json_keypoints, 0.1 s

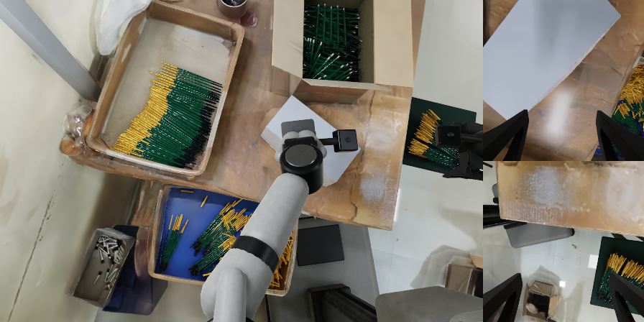R 303 -137 163, -12 25 -96, 95 -26 -18, 77. L 365 201 172, 3 -24 -97, -100 6 -5, 60. Camera 242 398 940, 15 -8 -98, -14 -99 6
{"right": {"points": [317.1, -167.1, 278.0, 257.1, -124.6, 171.6, 348.8, -149.3, 153.9]}, "left": {"points": [361.5, 229.3, 288.7, 325.1, 203.1, 170.4, 405.1, 198.1, 174.1]}}

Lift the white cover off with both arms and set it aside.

{"right": {"points": [316.4, -154.1, 253.7, 257.6, -90.3, 159.9, 334.7, -120.7, 131.8]}, "left": {"points": [391.9, 264.4, 269.1, 366.7, 221.0, 155.9, 428.0, 216.9, 160.6]}}
